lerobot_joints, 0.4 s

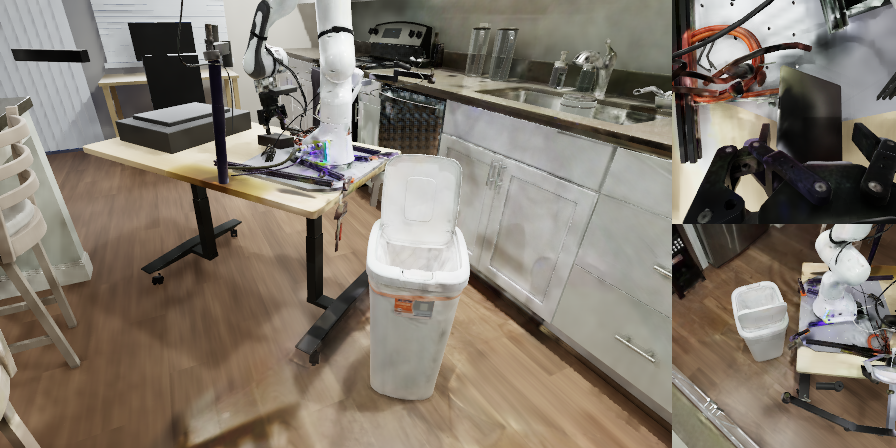R joints -145 5 -44 -156 2 147 -8, -339 65 -113, 21 -1 -98, -4 -100 1, 88. Camera 689 -1147 314, -45 75 -49, 86 52 0
{"j1.pos": -145.0, "j2.pos": 5.2, "j3.pos": -44.3, "j4.pos": -155.9, "j5.pos": 2.2, "j6.pos": 147.0, "j7.pos": -7.7, "grip.pos": 100}

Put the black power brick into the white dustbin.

{"j1.pos": -143.7, "j2.pos": 5.1, "j3.pos": -45.4, "j4.pos": -156.4, "j5.pos": 2.4, "j6.pos": 147.5, "j7.pos": -7.8, "grip.pos": 100}
